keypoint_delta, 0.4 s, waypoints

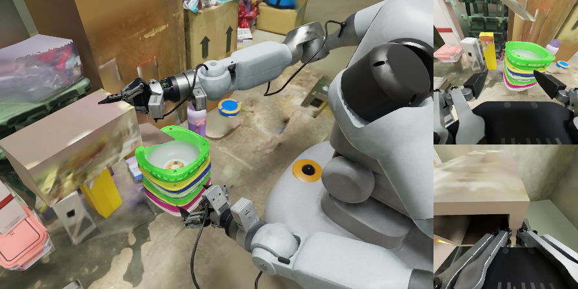R -275 485 555, -91 -6 -41, 0 -99 13, 9. L -72 728 464, -65 37 66, 71 -1 71, 91. Camera 1053, 0 74 67, 100 0 0

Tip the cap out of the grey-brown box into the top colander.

R517583524504427510510448517 L500500500503500502496499496
